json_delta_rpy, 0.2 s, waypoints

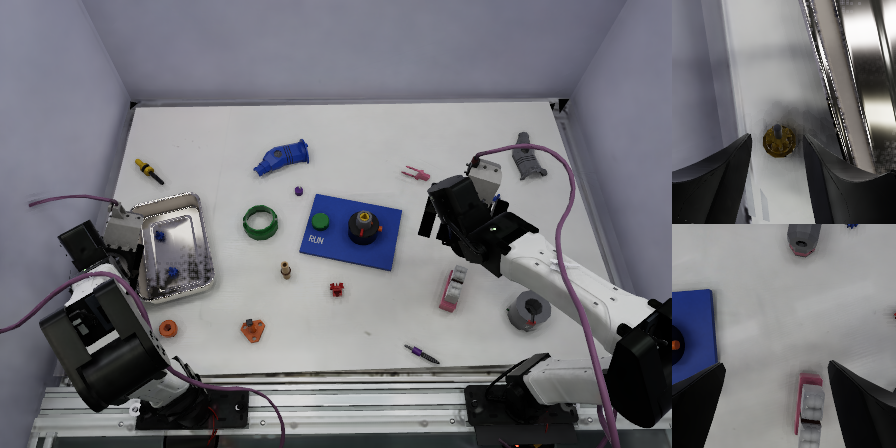R 307 -196 144, 71 -18 -68, -29 -96 -5, 86. L 258 503 32, 54 30 -78, -4 -93 -38, 43. Camera -155 47 969, 50 -1 -87, -1 -100 1

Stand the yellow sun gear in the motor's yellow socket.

{"right": {"position": {"x": 0.0, "y": 0.0, "z": 0.1}}, "left": {"position": {"x": 3.8, "y": 2.9, "z": -2.1}, "rotation": {"roll": 0.1, "pitch": -0.8, "yaw": -0.5}}}
